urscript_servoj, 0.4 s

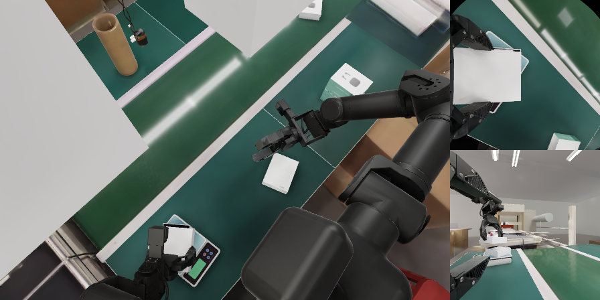R joints 6 -86 36 -104 -126 31 54, 316 -212 200, 35 94 0, 0 -1 -100, 108. L joints -80 72 -97 -137 97 52 21, 292 145 113, 17 -39 -90, -77 -62 12, 93. Camera 166 59 1075, 24 -25 -94, -72 -69 0
servoj([0.1041, -1.5056, 0.6247, -1.8197, -2.1952, 0.5475, 0.9485]) # right
rq_move(0) # right
servoj([-1.3894, 1.2634, -1.6910, -2.3856, 1.6924, 0.9053, 0.3642]) # left
rq_move(36) # left

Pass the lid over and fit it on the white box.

servoj([-1.3585, 1.2685, -1.7004, -2.2675, 1.5441, 0.8406, 0.1606]) # left
rq_move(43) # left
